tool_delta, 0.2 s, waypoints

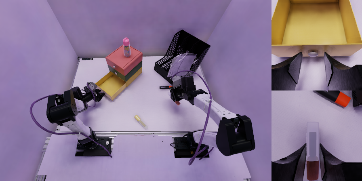R 242 766 420, -29 78 56, 89 1 45, 25. L -276 800 482, 63 26 73, 76 2 -65, 45. Camera 854, -2 85 52, 100 2 0

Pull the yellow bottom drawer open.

R554431505501507501475 L524476468523491486515
